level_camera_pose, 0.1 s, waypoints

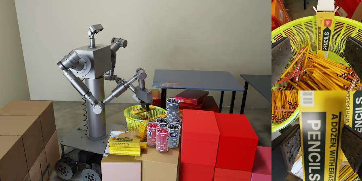R 73 729 1613, 15 98 11, 57 1 -82, 45. L 123 814 1872, 73 62 -28, -35 -2 -94, 66. Camera 1414, 0 34 94, 100 0 0
R518682653515598511557501418045 L531704718573562472465498406066

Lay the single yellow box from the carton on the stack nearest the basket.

R524681659515598513564500423001 L539716708585546473470500405066
